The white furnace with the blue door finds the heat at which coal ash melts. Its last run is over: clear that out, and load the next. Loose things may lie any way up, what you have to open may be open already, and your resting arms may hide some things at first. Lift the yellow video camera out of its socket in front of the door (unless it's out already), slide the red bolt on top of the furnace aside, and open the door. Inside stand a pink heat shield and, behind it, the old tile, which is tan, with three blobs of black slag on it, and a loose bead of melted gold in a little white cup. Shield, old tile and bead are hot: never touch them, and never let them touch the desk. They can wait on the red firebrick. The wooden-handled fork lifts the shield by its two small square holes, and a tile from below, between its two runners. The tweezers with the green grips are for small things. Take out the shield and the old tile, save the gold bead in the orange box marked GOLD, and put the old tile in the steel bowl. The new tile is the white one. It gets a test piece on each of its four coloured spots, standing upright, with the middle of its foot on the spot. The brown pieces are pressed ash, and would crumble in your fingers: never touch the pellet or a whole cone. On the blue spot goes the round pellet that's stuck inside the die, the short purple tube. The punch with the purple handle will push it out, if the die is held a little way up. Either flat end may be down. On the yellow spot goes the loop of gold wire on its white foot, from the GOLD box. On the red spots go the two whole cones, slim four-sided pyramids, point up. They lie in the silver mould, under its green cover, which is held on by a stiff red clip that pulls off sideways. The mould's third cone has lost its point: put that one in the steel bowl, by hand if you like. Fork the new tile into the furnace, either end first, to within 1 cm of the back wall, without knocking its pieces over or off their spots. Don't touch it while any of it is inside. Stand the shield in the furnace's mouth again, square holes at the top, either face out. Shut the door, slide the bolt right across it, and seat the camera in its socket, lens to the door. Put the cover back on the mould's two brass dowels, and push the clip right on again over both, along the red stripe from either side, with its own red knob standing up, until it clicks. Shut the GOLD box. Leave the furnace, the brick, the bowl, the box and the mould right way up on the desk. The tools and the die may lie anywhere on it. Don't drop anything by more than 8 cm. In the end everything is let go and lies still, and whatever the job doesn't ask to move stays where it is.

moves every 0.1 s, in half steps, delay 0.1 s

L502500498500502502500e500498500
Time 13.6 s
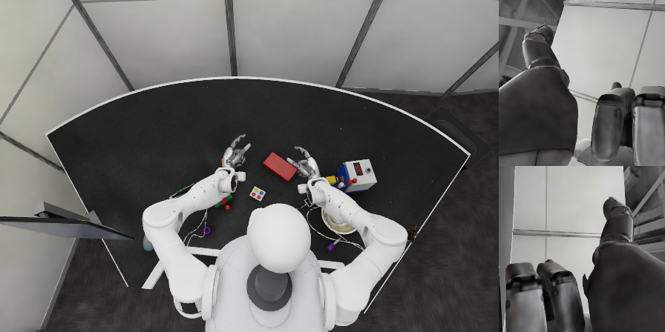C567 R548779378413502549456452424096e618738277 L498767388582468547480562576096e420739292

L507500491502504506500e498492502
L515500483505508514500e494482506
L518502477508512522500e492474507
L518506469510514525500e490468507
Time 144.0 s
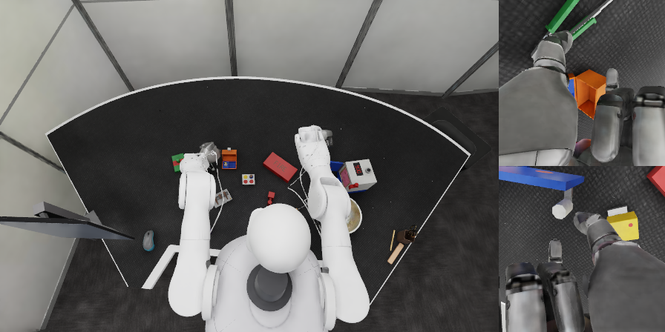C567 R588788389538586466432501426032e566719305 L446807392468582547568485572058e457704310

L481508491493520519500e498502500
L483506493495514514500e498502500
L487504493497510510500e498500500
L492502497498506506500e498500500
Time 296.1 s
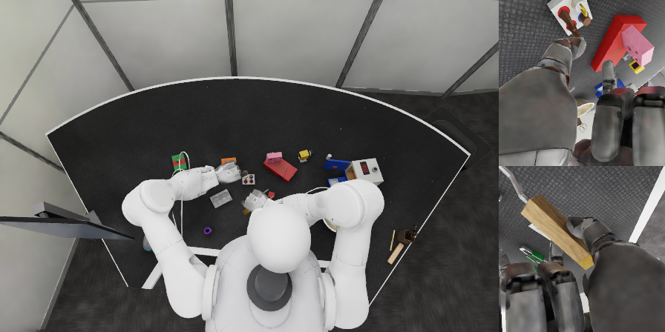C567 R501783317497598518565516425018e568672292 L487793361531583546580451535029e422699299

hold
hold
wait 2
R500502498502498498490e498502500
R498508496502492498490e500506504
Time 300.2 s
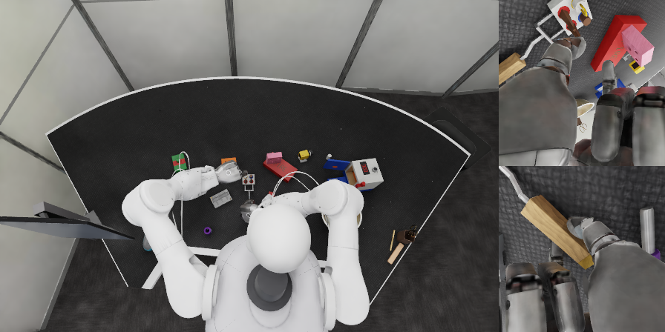C567 R501819324497586551600501505018e573710305 L487793361531583546580451535029e422699299

R499500514
R499500512
R499500514
R499500516
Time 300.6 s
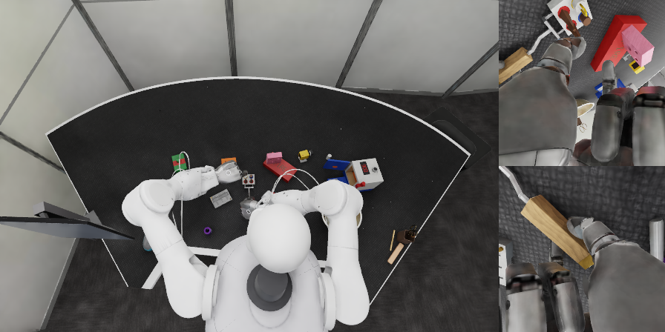C567 R500819328497586551600501505018e572710305 L487793361531583546580451535029e422699299

R499500514
R499500512
R498496506
R498490502
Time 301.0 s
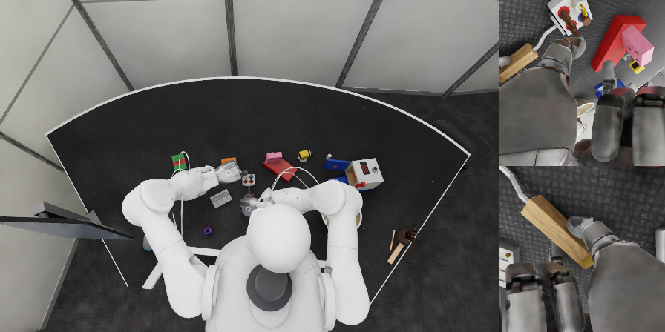C567 R500819331497586551600501505018e572710305 L487793361531583546580451535029e422699299

R498488500
R500488500
R500482500
R500474502
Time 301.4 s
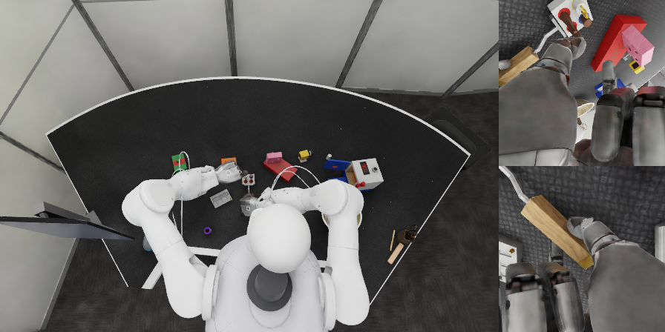C567 R500817331496586550600501505018e573708305 L487793361531583546580451535029e422699299

R500476502
R500488502
hold
hold
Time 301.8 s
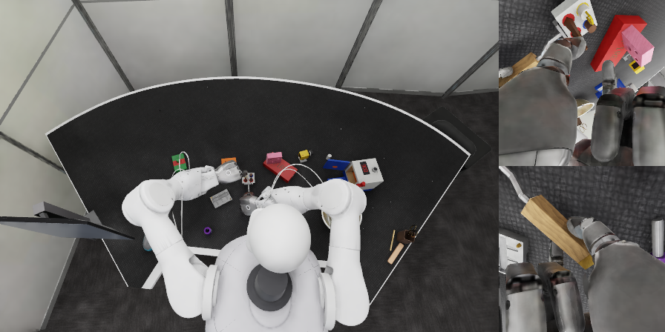C567 R500813331496586551600501505018e574706305 L487793361531583546580451535029e422699299

hold
R500498498500502500490e504502500
R499496492498510502490e514508499
R497492486496518504490e528518498
R497484482496526506490e542526495
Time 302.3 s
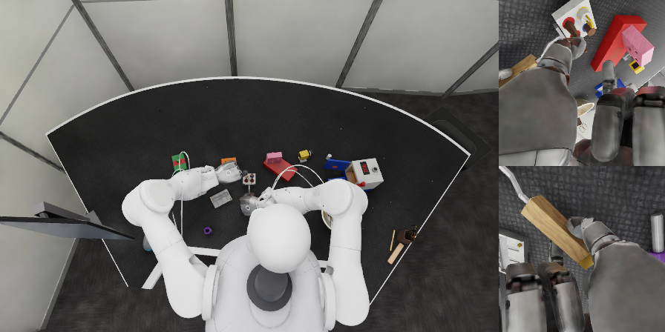C567 R500812330498587550600502500018e576707304 L487793361531583546580451535029e422699299

R503478480496534506490e554532492
R511470479494538506490e561538488
R523462484496538504490e567538481
R533456488498538502490e566538475
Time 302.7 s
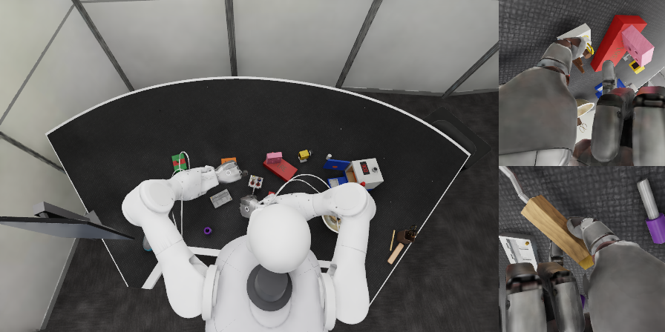C567 R501807325507588547597506475018e587714302 L487793361531583546580451535029e422699299

R545454491498538498490e566538471
R554452494500536496490e564536467
R560454498502532494490e558530466
R562456498504528494490e552526466
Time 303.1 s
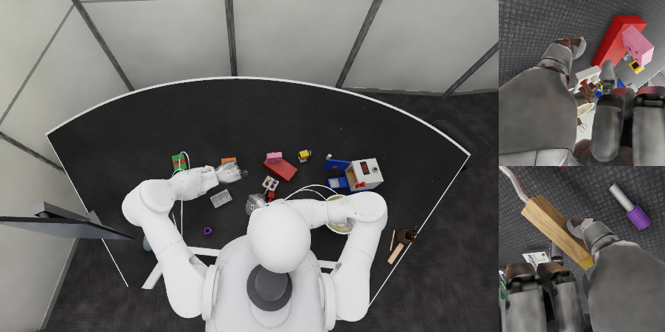C567 R511797323521588542586504449018e600722296 L487793361531583546580451535029e422699299

R556462498504524494490e542520469
R544474499502516494490e528514478
R528484498502510496490e517508487
R510494499e506502496
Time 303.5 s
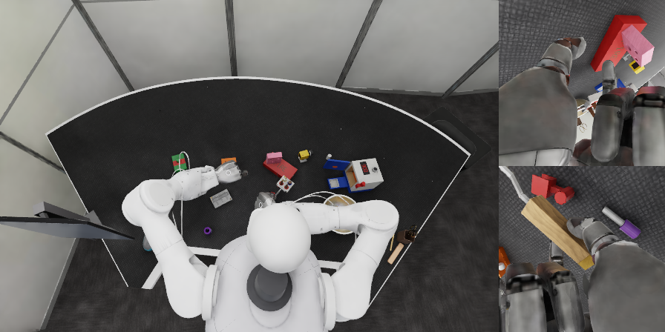C567 R522790323531586540578502437018e608725291 L487793361531583546580451535029e422699299

hold
hold
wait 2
R516504523500508500490e508504493
R562518576500532504490e524520476
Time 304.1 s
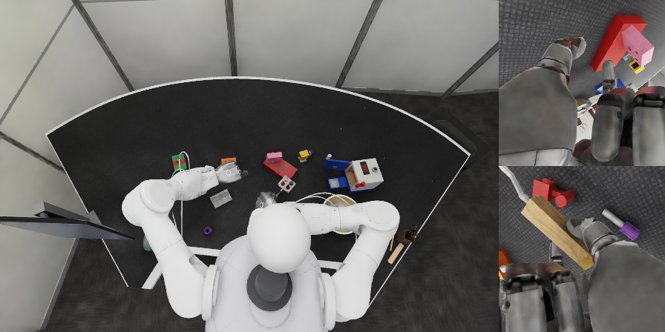C567 R523790325533586539575501434018e611727288 L487793361531583546580451535029e422699299

R629540627500560506490e541536455
R699558640500576502490e550540440
R739562613498578498490e549534434
R732558572498568494490e540526441
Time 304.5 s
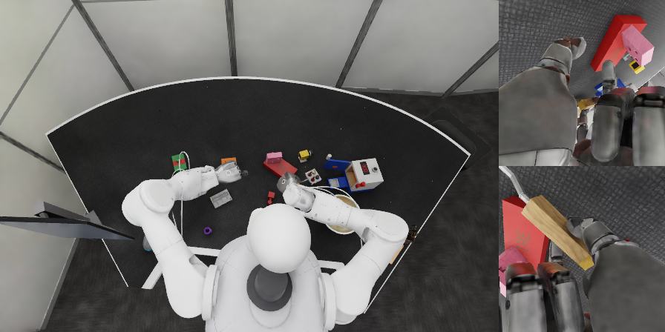C567 R555799349545587522539503408018e617732281 L487793361531583546580451535029e422699299

R657538531500542494490e525514462
R561514508500516498490e511504483
R510502501
hold
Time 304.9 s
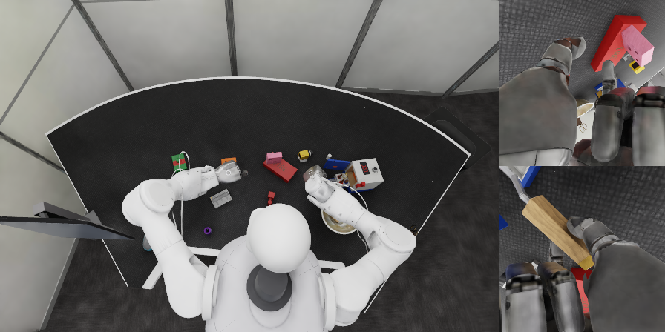C567 R582805355551586508514501401018e622736273 L487793361531583546580451535029e422699299

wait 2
L507496514500498500500e504500504
L527482546504492500500e517506511
L554466580508486499500e531512520
L580448607510480497500e548518527
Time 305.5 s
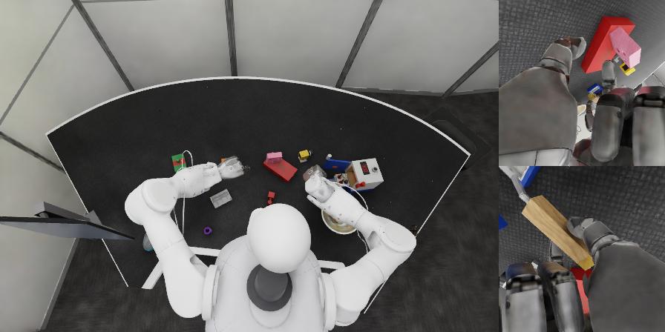C567 R582806355551586508514501401018e622736273 L491790368529582550578450537029e425700301

L600434615505474490500e558524530
L618422608497470482500e568530531
L623420589486468477500e572534527
L623422571478470470500e574538523
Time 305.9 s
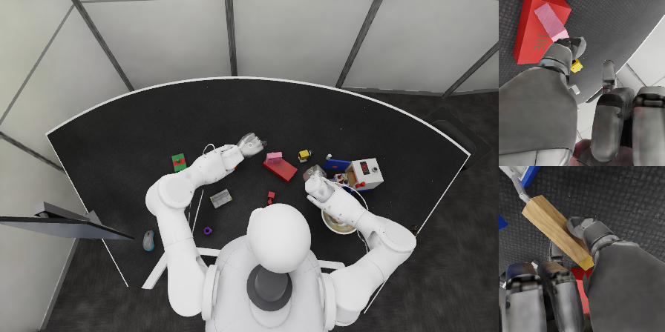C567 R582806355551586508514501401018e622736273 L514774392525579556563443552029e437705307

L612436548469474466500e571538517
L600448525463478465500e565534511
L579462510464484469500e555528506
L560474502470490474500e542524503
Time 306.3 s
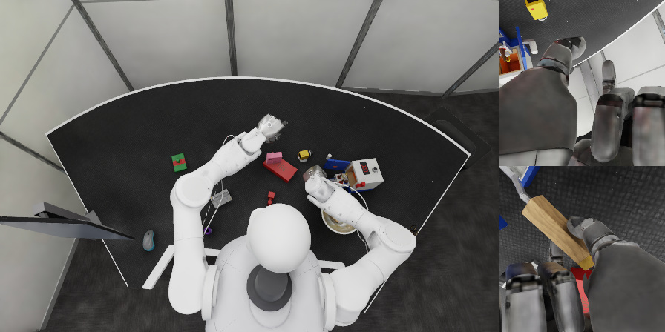C567 R582806355551586508514501401018e622736273 L536760402536583543536446576029e451712310

L538488497483496483500e524514500
L514498497494500494500e508506499
hold
hold
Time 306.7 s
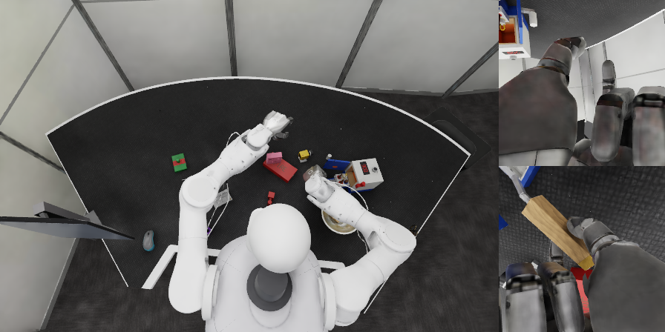C567 R582806355551586508514501401018e622736273 L543758402543584535529451582029e456715310

hold
hold
R506500500500498498490
R510500499500496496490
R518498503
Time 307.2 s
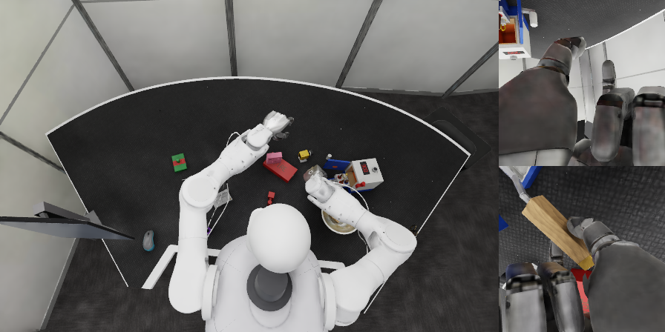C567 R583806355551585509515501401018e622735273 L543758401543584534529451582029e456715310

R526498504
R522498502
R520500503
R524500504
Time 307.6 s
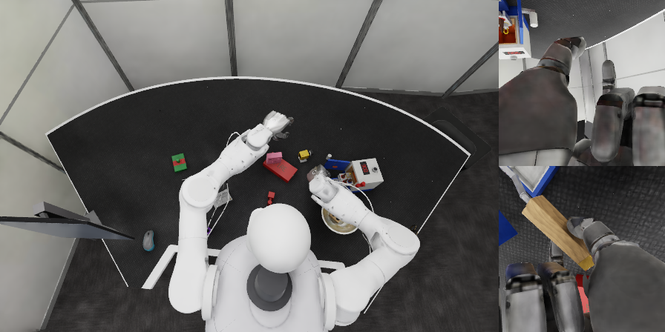C567 R587806355552585509516501401018e624734272 L543758401543584534529451582029e456715310

R522498504
R522498504
R526500504
R522500504
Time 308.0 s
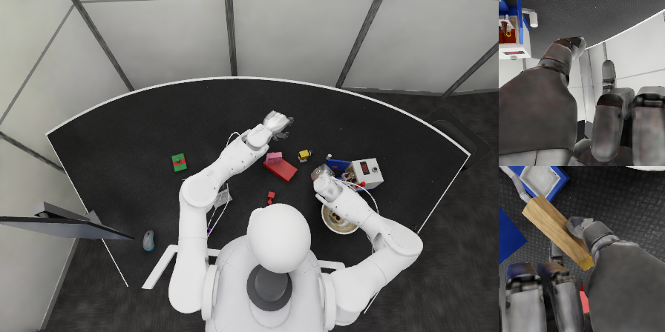C567 R592806356552585509516501401018e625732270 L543758401543584534529451582029e456715310

R522498504
R526498504e506482500
R522498504e504480502
R520498505
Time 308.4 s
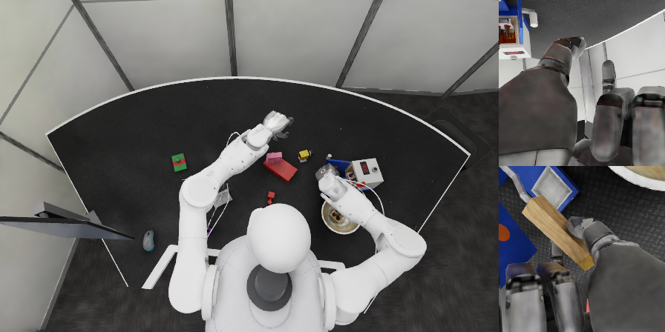C567 R597806357552585509516501401018e626730269 L543758401543584534529451582029e456715310

R524500504
R522500502
R522498502
R526498504
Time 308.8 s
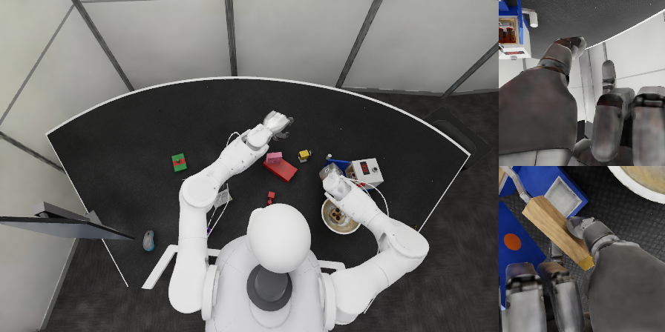C567 R602806358552585509516501401018e627729269 L543758401543584534529451582029e456715310

R522498504
R522500504
R526500504e502484502
R522498504e502482504
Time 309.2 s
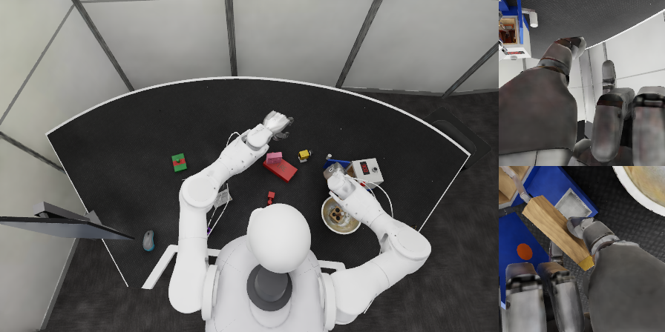C567 R607806358552585509516500401018e628728268 L543758401543584534529451582029e456715310

R510500503
R502506500
R500508500
R498508500
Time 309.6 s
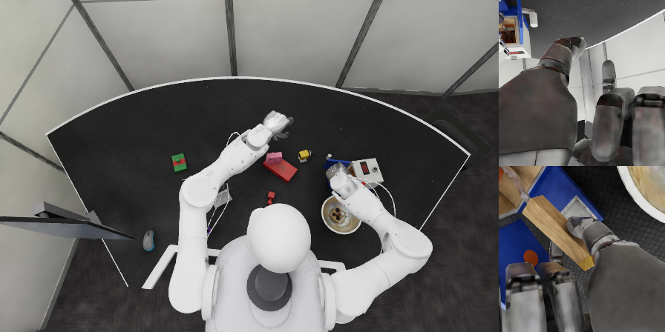C567 R609806359552585509516501401018e628726268 L543758401543584534529451582029e456715310

R498508500
R500508500
R488504499
R476502496
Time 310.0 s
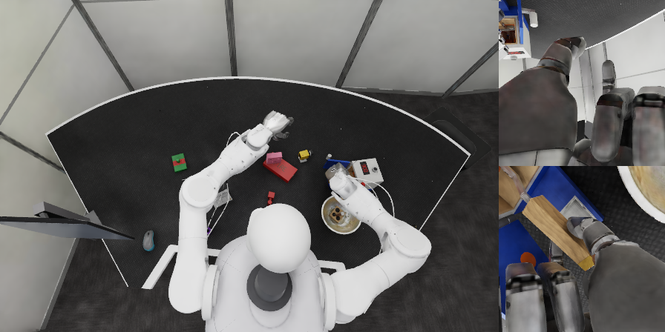C567 R609808359552585509516501401018e628726269 L543758401543584534529451582029e456715310

R472500496e495492512
R484500497e497490510
R482498499
R476500496
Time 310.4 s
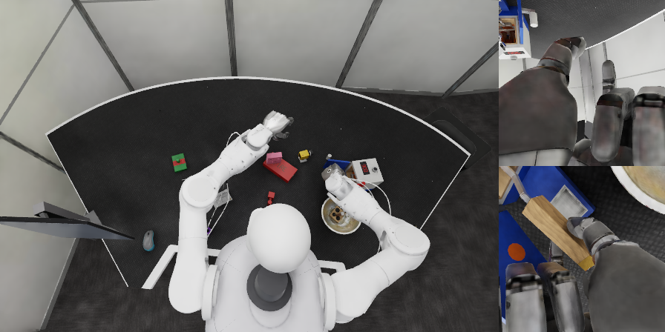C567 R604808358552585509516501401018e627726270 L543758401543584534529451582029e456715310

R471500494
R484500497
R484500497
R478500496
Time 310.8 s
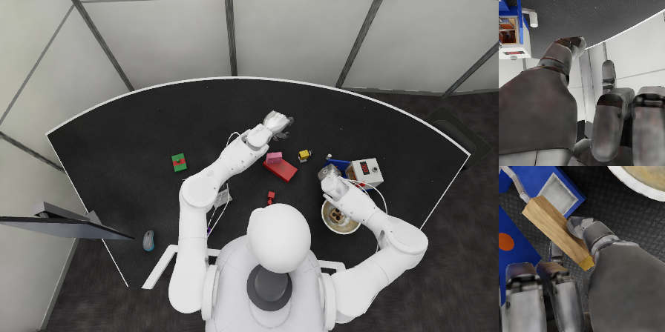C567 R600808357552585509516501401018e626726271 L543758401543584534529451582029e456715310

R472500496
R482500497
R484502497
R480502495
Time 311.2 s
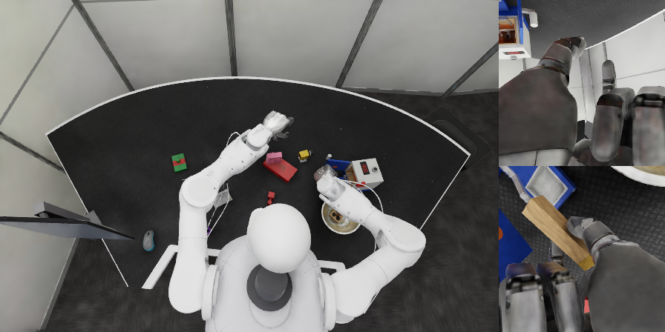C567 R595808357552585509516501401018e625727273 L543758401543584534529451582029e456715310

R478500496
R482500497
R482500497
R484500495
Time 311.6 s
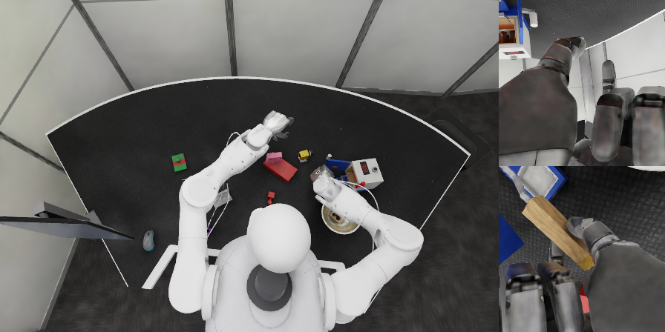C567 R591808356552585509516501401018e624728274 L543758401543584534529451582029e456715310

R486500497
R486500497e496516498
R488500497e496518498
R490502497
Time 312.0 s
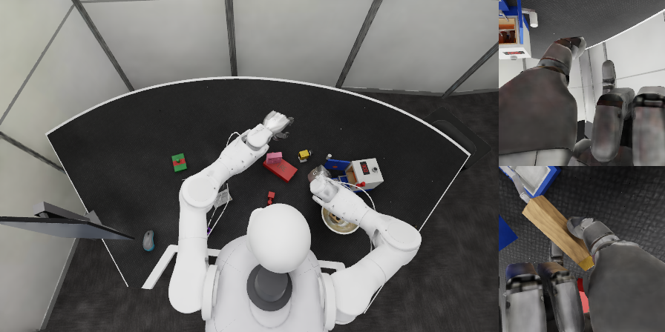C567 R588808356552585509516501401018e624730274 L543758401543584534529451582029e456715310

R492500499
R492500499
R492500499
R492500499
